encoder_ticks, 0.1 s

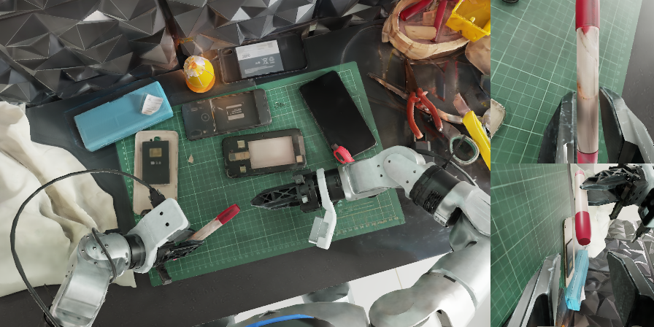R joints -33 -59 51 4 -53 -52 -22, 203 -35 67, 5 97 -24, 10 24 97, 35. L joints -18 62 -14 -37 -40 62 -53, 178 81 47, -3 -71 -70, -91 -27 32, 15. Camera 145 5 822, 16 -5 -99, -27 -96 0
1674,1376,2624,2091,1445,1454,1802,35,1845,2758,1886,1624,1587,2754,1442,15

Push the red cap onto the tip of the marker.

1674,1360,2619,2104,1429,1434,1777,36,1845,2758,1886,1624,1587,2754,1442,0
